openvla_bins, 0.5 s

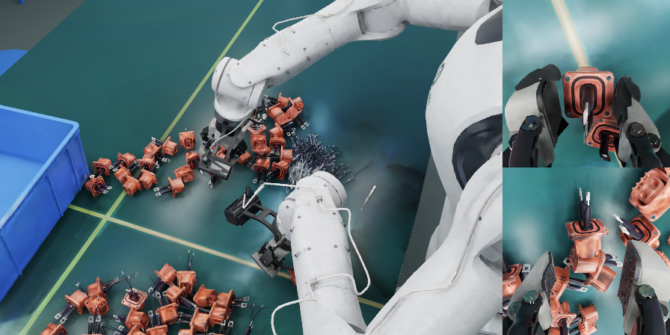R -76 -18 1311, -23 63 75, -93 -38 3, 54. L 42 184 1152, -25 49 84, 66 -55 52, 40. Camera 1001, 0 -70 -72

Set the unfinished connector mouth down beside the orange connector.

120 149 153 128 128 128 116 127 135 136 130 130 126 76
